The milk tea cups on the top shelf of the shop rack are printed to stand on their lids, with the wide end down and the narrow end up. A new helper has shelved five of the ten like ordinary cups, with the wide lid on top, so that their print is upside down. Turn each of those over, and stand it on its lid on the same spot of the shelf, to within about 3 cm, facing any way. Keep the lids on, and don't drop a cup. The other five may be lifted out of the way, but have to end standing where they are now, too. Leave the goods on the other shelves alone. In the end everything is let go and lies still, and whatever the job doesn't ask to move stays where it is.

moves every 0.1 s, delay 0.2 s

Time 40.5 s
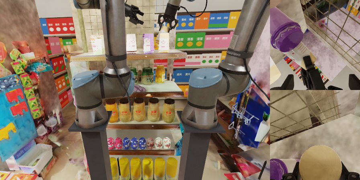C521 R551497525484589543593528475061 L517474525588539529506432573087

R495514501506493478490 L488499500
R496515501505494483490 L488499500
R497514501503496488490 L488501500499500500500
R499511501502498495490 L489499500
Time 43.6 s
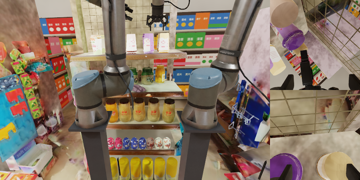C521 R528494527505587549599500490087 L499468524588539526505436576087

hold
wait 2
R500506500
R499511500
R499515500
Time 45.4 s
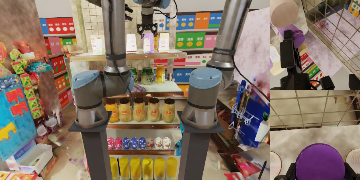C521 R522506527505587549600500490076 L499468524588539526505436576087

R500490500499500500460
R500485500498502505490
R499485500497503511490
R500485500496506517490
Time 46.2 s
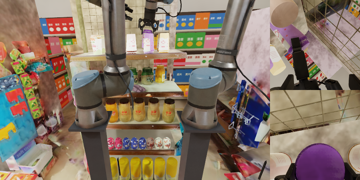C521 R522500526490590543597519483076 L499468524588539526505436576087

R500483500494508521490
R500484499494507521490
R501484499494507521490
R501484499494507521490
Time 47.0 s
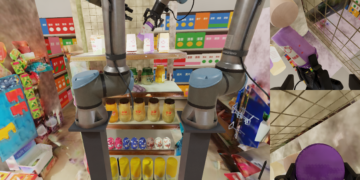C521 R522488525451580535570560462076 L499468524588539526505436576087

R501485499494507521490
R501485499493507521490
R501485499493507520490
R501485499493507521490
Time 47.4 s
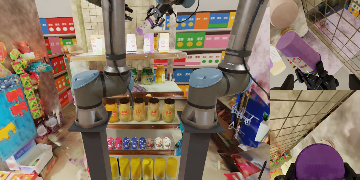C521 R523482525435568534549572451076 L499468524588539526505436576087

R501485500494507521490
R500485500494507521490
R500485500494507520490
R500485500494507520490
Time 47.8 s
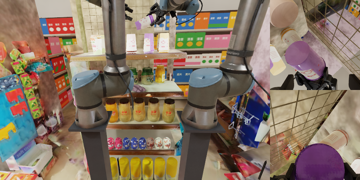C521 R523476524421550536522578441076 L499468524588539526505436576087

R500485500494507521490
R500491500496505513490
R500497500497502506490
hold
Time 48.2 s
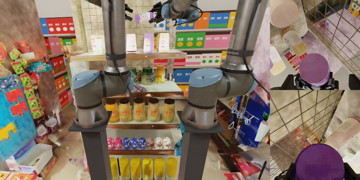C521 R523471524415534540500576435076 L499468524588539526505436576087

hold
hold
hold
L505503500500499500500
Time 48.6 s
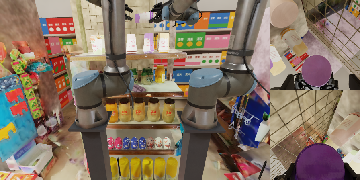C521 R523471524414533540498575434076 L499468524588539526505436576087

L510505499500498500500
L515506499499497500500
L516505500
L516505501
L516505500
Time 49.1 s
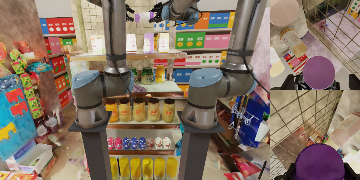C521 R523471524414533540498575434076 L503469524588539529504436577087

L515505500500499500486
L516505500500499500486
L513504501500499500486
L510503500
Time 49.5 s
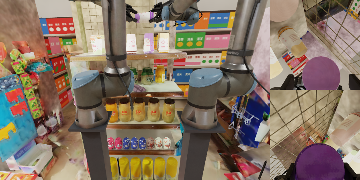C521 R523471524414533540498575434076 L508471525587539529503436577081

L505502501500500500460
L503502500500501500460
L501501500500501500460
L500501500500500500460
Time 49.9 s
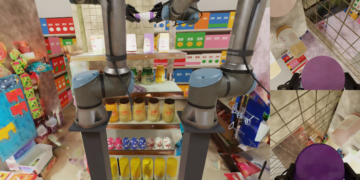C521 R523471524414533540498575434076 L511471525587539530503436576067

R501500500501500500514 L500501500499500500460
R501500501501500500512 L500502500499500500460
R506499500500500500512
R510501500500500500508
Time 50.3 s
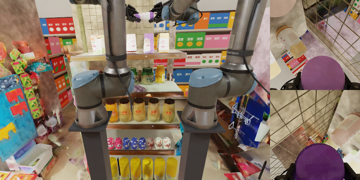C521 R523471524414532540498575434079 L511471525587539529503436577061

R515500499 L496501501
R515499499 L493502501
R517500499 L494507501503503507490
R516500499 L498512500507505513490
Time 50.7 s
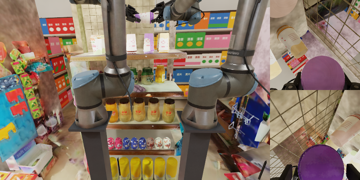C521 R527471524414532540498575434087 L510472525587539529503436577061

R517499499 L502515500509507519490
R516499499 L503515500509507518490
R514499499 L504514501508508519490
R511500499 L505515501508508519490
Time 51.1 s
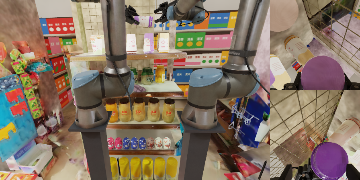C521 R533471524414532540498575434087 L510477525580553527521432570061

R509499499 L506514501509508519490
R509499499 L507513501509508518490
R509499499 L507513501509508518490
R508500499 L508512501508508519490
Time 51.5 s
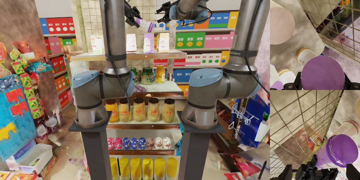C521 R537471524414532540498575434087 L512482525570566526541432561061

R508499499 L508513501509508519490
R507499499 L508512501509508519490
R507499499 L508513501509508519490
R507499499 L508512501508507519490
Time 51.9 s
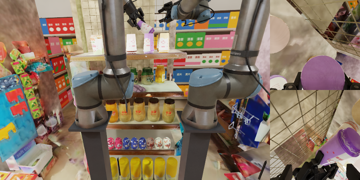C521 R540471524414532540498575434087 L515486525556578528562439549061

R507499499 L508512502508507519490
R507499499 L508511502509508519490
R506500499 L508511502509508519490
R506499500 L507512501509508518490
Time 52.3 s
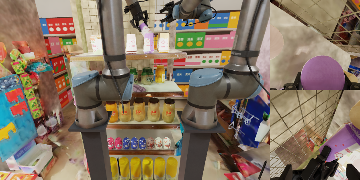C521 R543471524414532540498575434087 L518491526536587533581453535061

R505499500 L507513501508508518490
R505499500 L506513501508508519490
R505500499 L506514501508508519490
R505500499 L505513501509507519490
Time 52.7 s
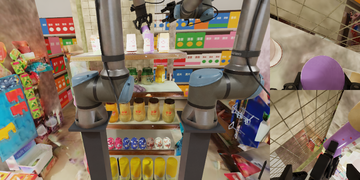C521 R545471524414532540498575434087 L520496526519590539593470522061

R505500499 L504515501508508519490
R505499499 L504514501508508519490
R504499500 L502515501506506514490
R504499500 L502515500505504510490
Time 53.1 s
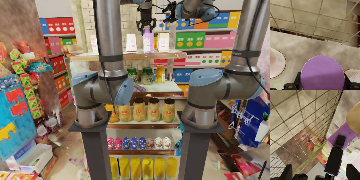C521 R546471524414532540498575434087 L522500527504588547599489513061

R504500500 L500513500502502504490
R504500499 L501510500
R503500500 L499506501
R503500500 L500505500
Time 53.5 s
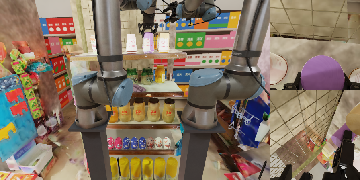C521 R548471524414532540498575434087 L522505527497586551600500507061

R504499500 L499504500500500501527
R504500499 L500502500500500501527
R503499499 L500500500500500500527
R503500499 L500498500500500500522
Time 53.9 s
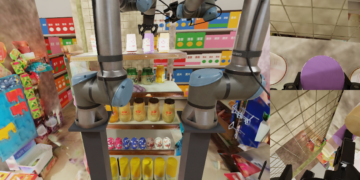C521 R549471524414532540498575434087 L522506527496586551600500507063

R503497499 L500493500500500500508
R503493500 L500487500
R502490500 L500483500
R502489499 L500482500
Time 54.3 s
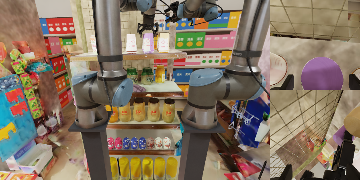C521 R550470524414532540498575434087 L522505527496586551600500507088

R502490499 L499482500
R502490499 L500482500
R502490499 L499482499
R502490499 L500482499
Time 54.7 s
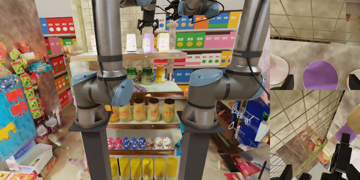C521 R551467524414532540498575434087 L522499527496586551600500507087

R502493499 L499489499
R501496499 L500494500
hold
hold
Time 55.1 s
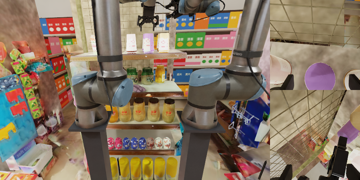C521 R552465524414532540498575434087 L522494527496586552600500507087

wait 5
L492500503
L472500510498498500500
L444501518497497500500
L417501523496496500500
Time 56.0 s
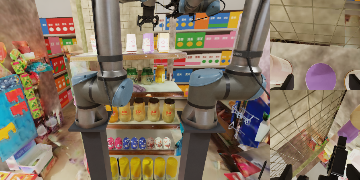C521 R552464523414532540498575434087 L521494527496586551600500508087

L396501522497496500500
L383501517497495500500
L378501508498495500500
L381501500498495499500
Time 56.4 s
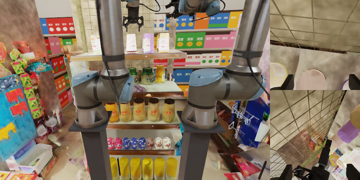C521 R552464523414532540498575434087 L485494536493588547599501513087

L391501492499495499500
L407501488500496499500
L430500486500497500500
L456500490
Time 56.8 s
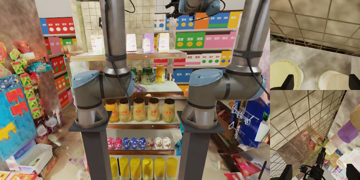C521 R552464523414532540498575434087 L445494534491589545598500520087

L481500495
L496501498
hold
hold
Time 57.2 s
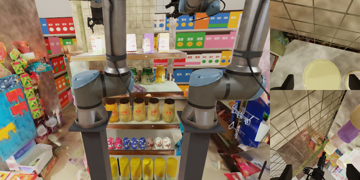C521 R552464523414532540498575434087 L434494531490589545598500521087

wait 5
R493502502499500499500
R475506506499500498500
R448510511498499496500
R421514514498498496500
R400515513497498496500
R383512508498498498500
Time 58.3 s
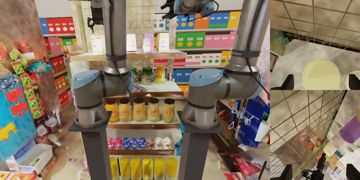C521 R540466526415535539501575434087 L434494531490589545598500521087

R372508498498499500500
R368502487498500504500
R372496475498500506500
R384493466498500508500
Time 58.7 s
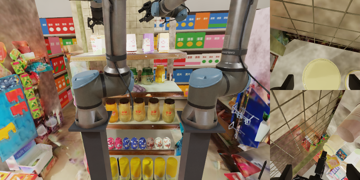C521 R493469526415537537503573432087 L434494531490589545598500521087

R402492462498500509500
R425491466498500509500
R453496477498500506500
R479500489
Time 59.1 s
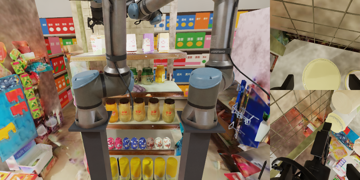C521 R456465514411528536494572431087 L434494531490589545598500521087

R494501497
R499502500
hold
hold
